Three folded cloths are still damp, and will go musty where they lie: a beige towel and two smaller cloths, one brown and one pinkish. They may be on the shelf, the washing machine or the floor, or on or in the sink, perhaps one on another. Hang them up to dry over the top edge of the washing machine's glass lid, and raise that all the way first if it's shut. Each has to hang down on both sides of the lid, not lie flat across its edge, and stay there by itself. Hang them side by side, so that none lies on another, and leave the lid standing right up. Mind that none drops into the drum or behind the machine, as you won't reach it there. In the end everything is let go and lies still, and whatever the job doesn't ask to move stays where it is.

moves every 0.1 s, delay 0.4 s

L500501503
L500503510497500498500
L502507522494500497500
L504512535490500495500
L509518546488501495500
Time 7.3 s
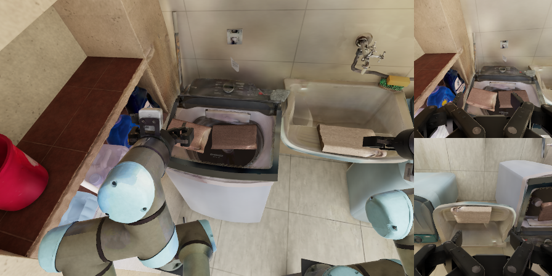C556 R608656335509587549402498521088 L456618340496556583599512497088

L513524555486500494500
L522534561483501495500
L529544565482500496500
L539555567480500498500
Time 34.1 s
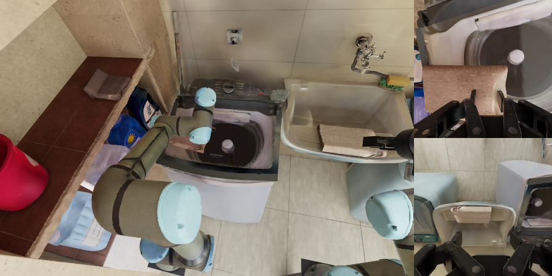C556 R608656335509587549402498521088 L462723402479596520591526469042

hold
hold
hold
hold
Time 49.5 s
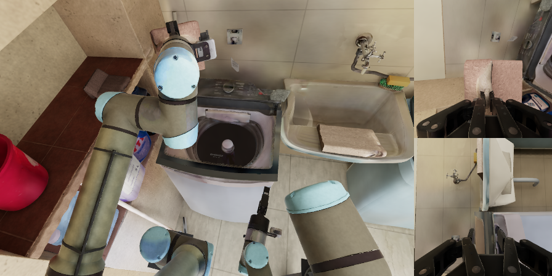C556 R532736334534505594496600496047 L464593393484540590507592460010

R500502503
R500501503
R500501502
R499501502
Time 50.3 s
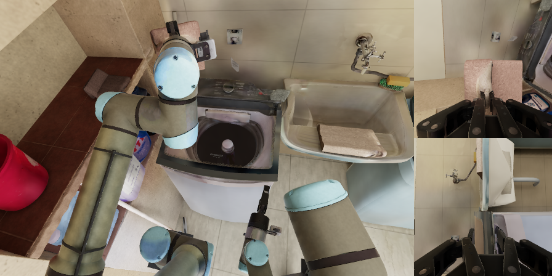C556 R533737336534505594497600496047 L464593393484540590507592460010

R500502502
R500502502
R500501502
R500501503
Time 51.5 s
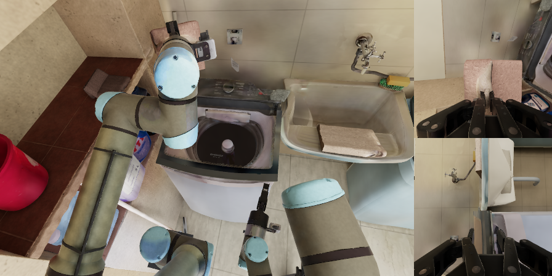C556 R533738338534505594497600496047 L464593393484540590507592460010

R500501502
R500501502
R500501502
R499501503
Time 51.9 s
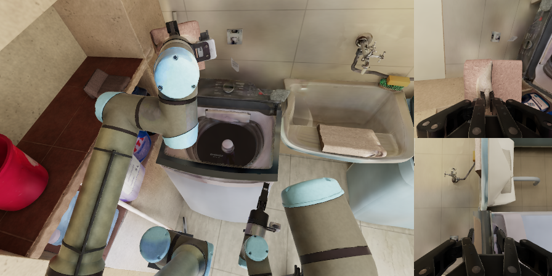C556 R533739339534505594497600496047 L464593393484540590507592460010

R499501503
R500501503
R500501503
R500501503
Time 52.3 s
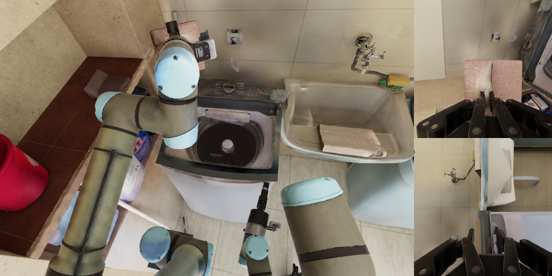C556 R533739340534505594497600496047 L464593393484540590507592460010

R500501502
R500501502
R500501502
R500501503
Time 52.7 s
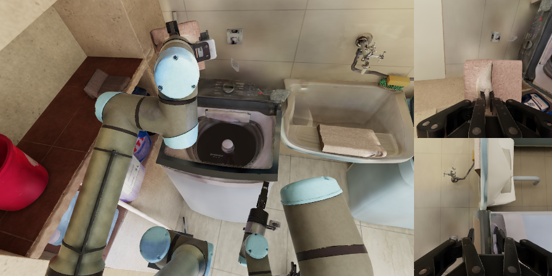C556 R533739341534505594496600496047 L464593393484540590507592460010

R500501502
R500501503
R500501503
R500500503
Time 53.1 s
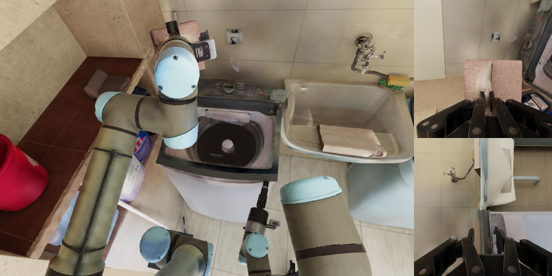C556 R533740342534505594497600496047 L464593393484540590507592460010

R500500502
R500500502
R500500503
R500500503
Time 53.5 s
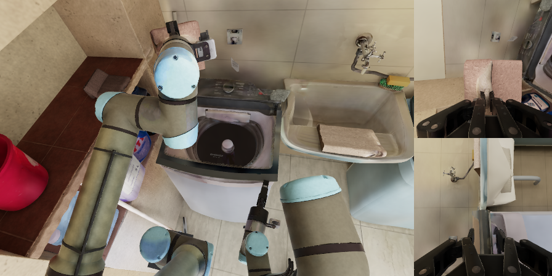C556 R533740343534505594497600496047 L464593393484540590507592460010

R500500503
R500500502
R500500503
R500501503
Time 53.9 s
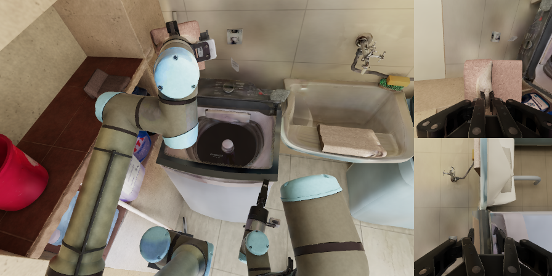C556 R533740344534505594497600496047 L464593393484540590507592460010

R500501503
R500500503
R500500503
R500500503
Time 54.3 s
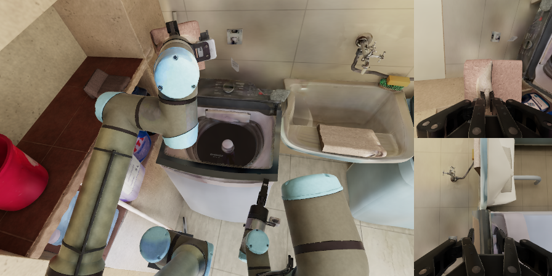C556 R534740344534505594497600496047 L464593393484540590507592460010

R500500502
R500500502
R500500503
R500500503
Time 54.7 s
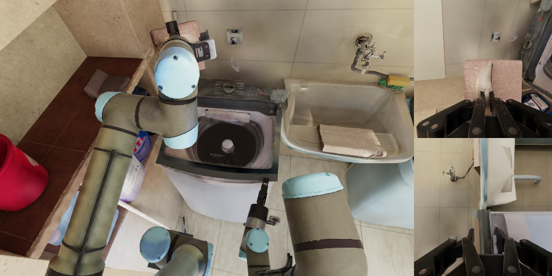C556 R534740346534505594497600496047 L464593393484540590507592460010

R500500503
R500500502
R501500503
R501500503
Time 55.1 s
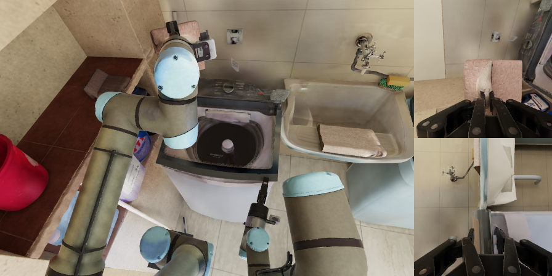C556 R534740346534505594497600496047 L464593393484540590507592460010

R501500503
R500500503
R500500503
R500500503
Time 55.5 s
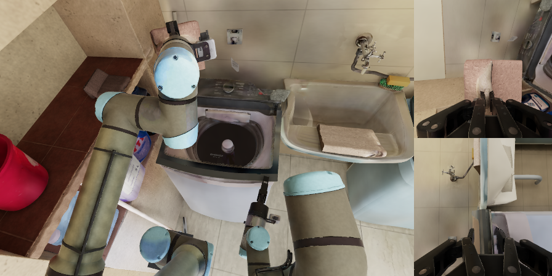C556 R534740347534505594497600496047 L464593393484540590507592460010

R500500502
R500500503
R500500503
R500500503
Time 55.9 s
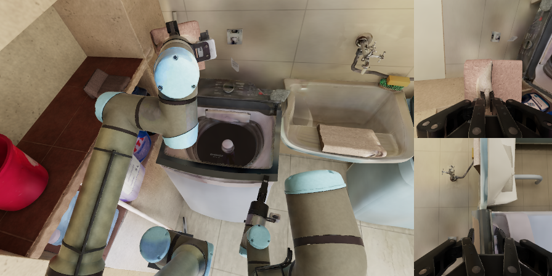C556 R534740348534505594497600496047 L464593393484540590507592460010

R500501502
R500501503
R501500503
R501500503
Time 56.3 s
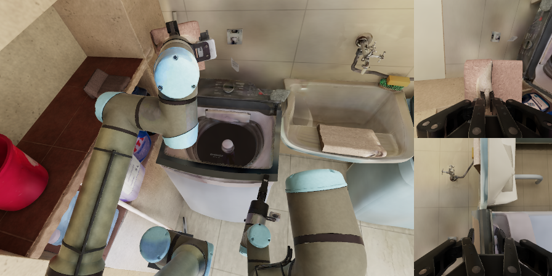C556 R534740349534505594497600496047 L464593393484540590507592460010

R500500503
R500500503
R500500503
R500500502
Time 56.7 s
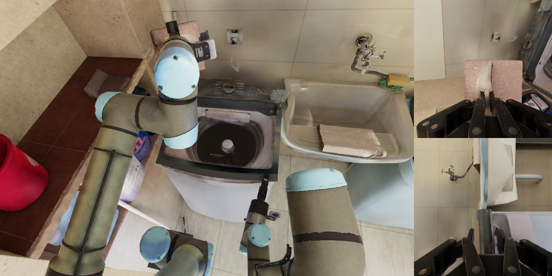C556 R535740350534505594497600496047 L464593393484540590507592460010

R500499502
R500499502
R500499503
R500499503
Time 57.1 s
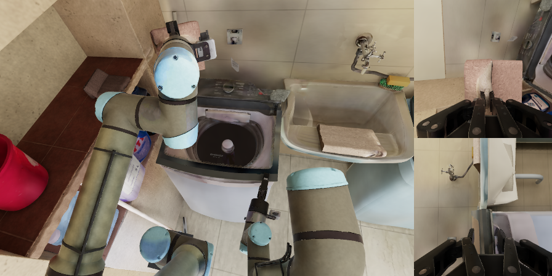C556 R535740351534505594497600496047 L464593393484540590507592460010

R500498502
R500497501
R500496500
R500496500
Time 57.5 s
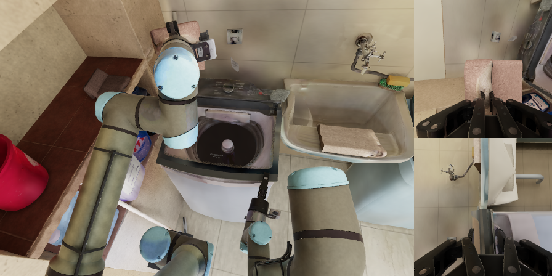C556 R535740352534505594497600496047 L464593393484540590507592460010

R500497500
R499498500
R499498500
R499497500
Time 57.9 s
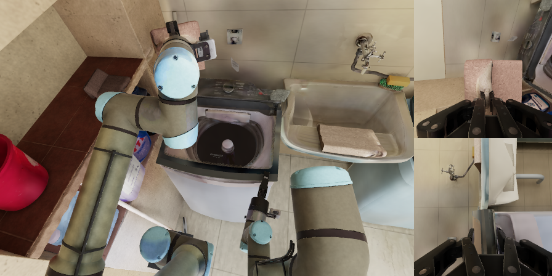C556 R535739352534505594497600496047 L464593393484540590507592460010

R500497500
R500500500
R500500500
R500501500
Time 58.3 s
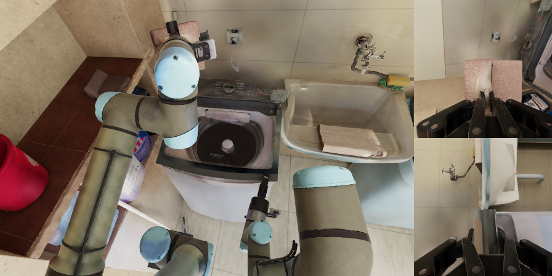C556 R535738352534505594497600496047 L464593393484540590507592460010

R500501501
R500502501
R500502501
hold
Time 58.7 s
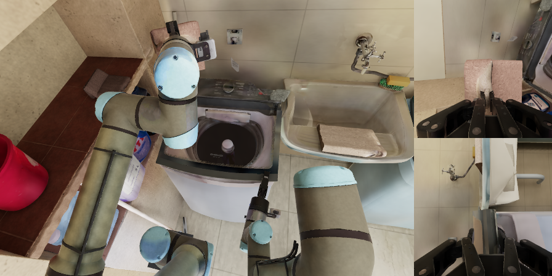C556 R535738352534505594497600496047 L464593393484540590507592460010

hold
hold
R500496500499500500500
R499491500497501500500
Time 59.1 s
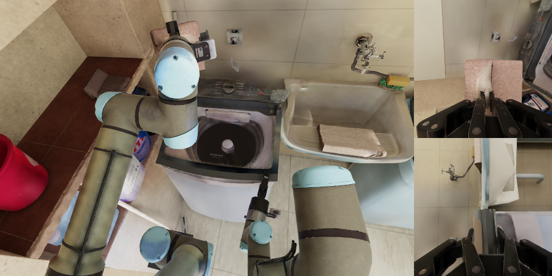C556 R535739352534505594496600496047 L464593393484540590507592460010

R499481500495501501500
R500475501494500502500
R500467503493499502500
R500463504492500502500
R500500500500500500500
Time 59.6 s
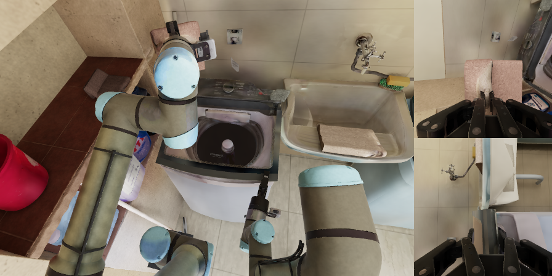C556 R535737352534507594497600494047 L464593393484540590507592460010

R500500500500500500500
R501513499
R500517499502499498500
R500513499
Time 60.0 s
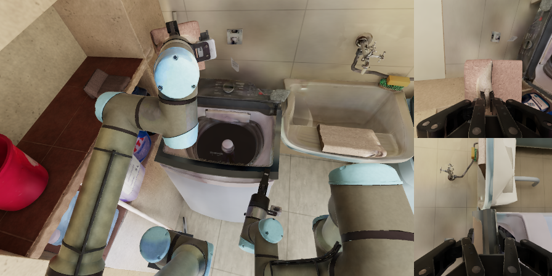C556 R535732352535512593495599489047 L464593393484540590507592460010

R499502499
R499502500
R499502501
R499502501
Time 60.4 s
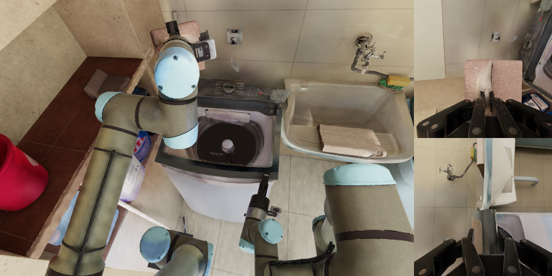C556 R535734352534512593496599489047 L464593393484540590507592460010

R500502501
R500504497
R500504497
R500504497
